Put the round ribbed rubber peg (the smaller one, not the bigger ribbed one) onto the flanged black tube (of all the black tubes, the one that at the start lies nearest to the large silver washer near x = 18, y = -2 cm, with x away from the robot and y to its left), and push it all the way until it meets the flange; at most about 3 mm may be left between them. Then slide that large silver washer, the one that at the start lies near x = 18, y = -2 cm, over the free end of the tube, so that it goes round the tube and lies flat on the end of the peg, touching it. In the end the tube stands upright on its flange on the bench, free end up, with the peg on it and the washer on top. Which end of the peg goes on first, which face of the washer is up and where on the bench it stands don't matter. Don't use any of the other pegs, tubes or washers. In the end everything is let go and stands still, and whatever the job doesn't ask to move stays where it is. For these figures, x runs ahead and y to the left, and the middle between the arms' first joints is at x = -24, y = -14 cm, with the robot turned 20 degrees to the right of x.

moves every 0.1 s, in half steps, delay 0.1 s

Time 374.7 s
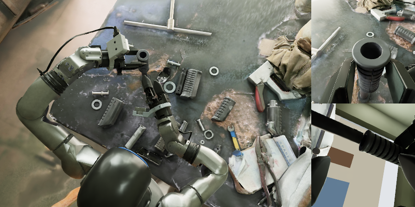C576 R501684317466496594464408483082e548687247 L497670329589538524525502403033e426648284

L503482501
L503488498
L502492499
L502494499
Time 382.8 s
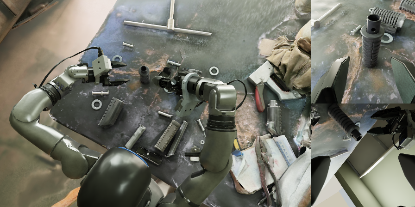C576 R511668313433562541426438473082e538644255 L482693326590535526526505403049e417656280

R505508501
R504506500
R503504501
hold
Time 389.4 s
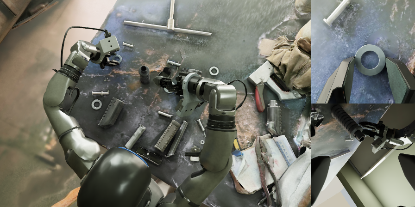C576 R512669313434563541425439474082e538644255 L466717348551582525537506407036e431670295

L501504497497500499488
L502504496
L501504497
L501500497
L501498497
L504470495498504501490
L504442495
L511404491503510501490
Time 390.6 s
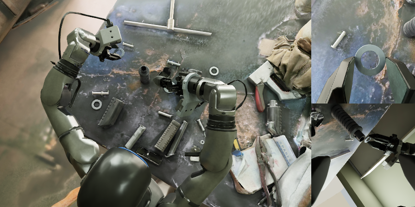C576 R512669313434563541425439474082e538644255 L472695344554582520529504404036e433662296

L565426444501516502490
L579452433501520502490
L583468431501522502490
L569486444503518501490
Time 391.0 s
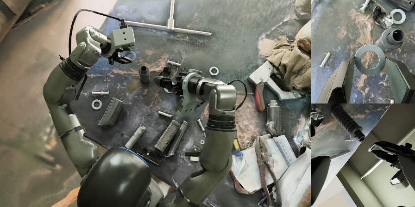C576 R512669313434563541425439474082e538644255 L485684334554583513518503402036e437657297

L553490460502514496490
L528492481504508495490
L514490492502504496490
L503488501
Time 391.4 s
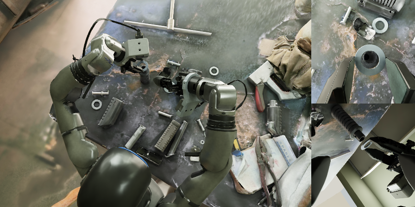C576 R512669313434563541425439474082e538644255 L493684327555583508511503401036e441657299

L503488501
L503488501
L503488501
L503490501
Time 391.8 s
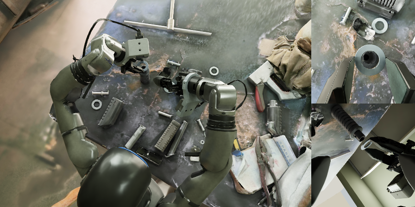C576 R512669313434563541425439474082e538644255 L493684327555583508511503401036e441657299

L501492502
L501496502
hold
hold
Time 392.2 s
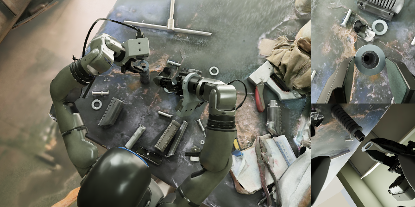C576 R512669313434563541425439474082e538644255 L494683327556583509510504401036e441657299

hold
L500502500
L500506500
L501512497
L501518497
L501518497
L499516498
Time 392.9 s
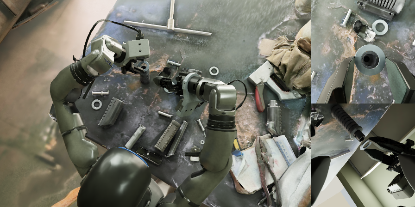C576 R512669313434563541425439474082e538644255 L494684327556582509510504401036e441658299

L499514498
L499510498
L499506498
L499506498
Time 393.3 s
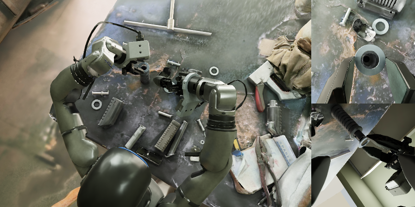C576 R512669313434563541425439474082e538644255 L494686327556582509510504401036e440659299

L497506499
L497506499
L497504499
hold
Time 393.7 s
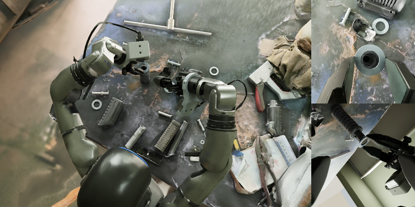C576 R512669313434563541425439474082e538644255 L494686327556582509510504401036e440659299

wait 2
L500502500
L500504500
L500506500
L500506500
L501504502
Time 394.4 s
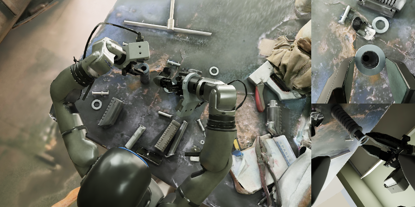C576 R512669313434563541425439474082e538644255 L494687327556583509511503401036e440660299

L501504502
L503506501
L502508499
L502508499
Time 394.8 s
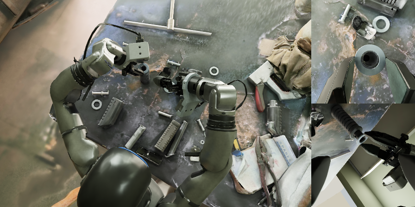C576 R512669313434563541425439474082e538644255 L494689327556583509511504401036e440660299

L502508499
hold
hold
hold
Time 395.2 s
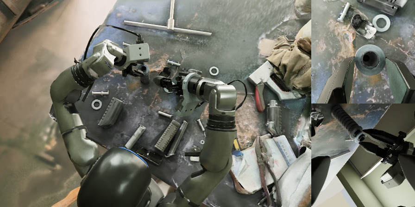C576 R512669313434563541425439474082e538644255 L494690327556583509511504401036e439661299

hold
L502502499
L500506500
L500512500
L501518502
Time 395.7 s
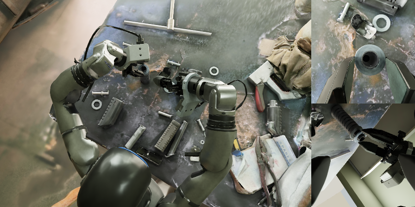C576 R512669313434563541425439474082e538644255 L494691327556583509510504401036e439662299

L503516501
L502512499
L502506499500500500520
L501506497501500502520
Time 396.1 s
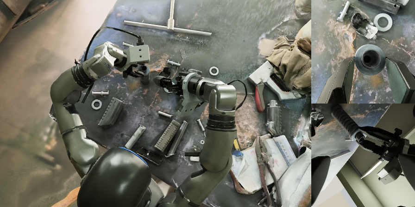C576 R512669313434563541425439474082e538644255 L494693327556582509510504401038e439663299

L500504500501500502515
hold
hold
hold
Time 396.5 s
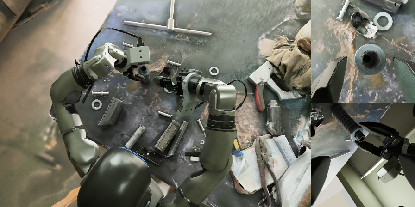C576 R512669313434563541425439474082e538644255 L494693327556582510510505401055e438663298

hold
L497500499
L495498499
L480486498
L468474497
L446462494
L433456492
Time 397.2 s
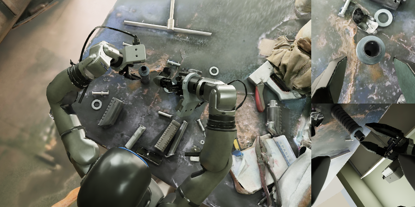C576 R512669313434563541425439474082e538644255 L490691327556583510511505401055e436662297

L436464493
L454476492
L475488496
L487496498
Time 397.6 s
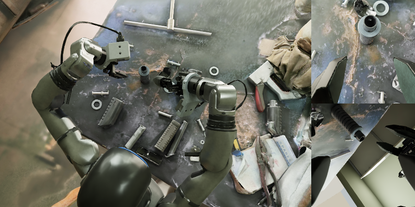C576 R512669313434563541425439474082e538644255 L480685326556582510511505401055e429658293

hold
hold
hold
hold
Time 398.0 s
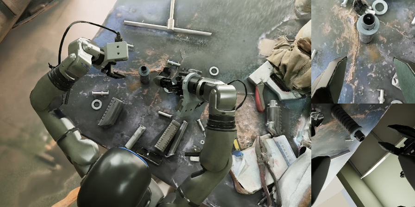C576 R512669313434563541425439474082e538644255 L479684325556582510510505401055e428657292

hold
hold
hold
hold
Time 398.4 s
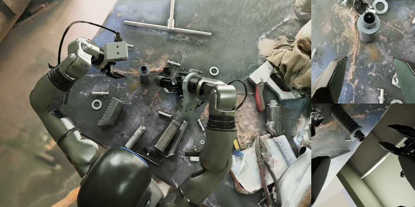C576 R512669313434563541425439474082e538644255 L479684326556582510510505401055e428657292

hold
hold
hold
hold
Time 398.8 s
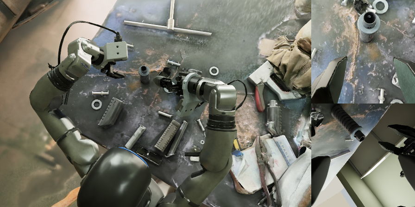C576 R512669313434563541425439474082e538644255 L479684326556582510510505401055e428657292

hold
hold
hold
hold
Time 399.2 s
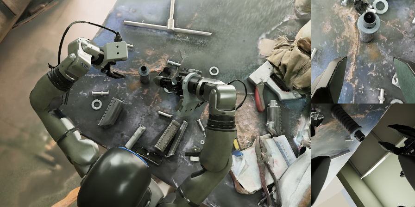C576 R512669313434563541425439474082e538644255 L479684326556582510510505401055e428657292

done
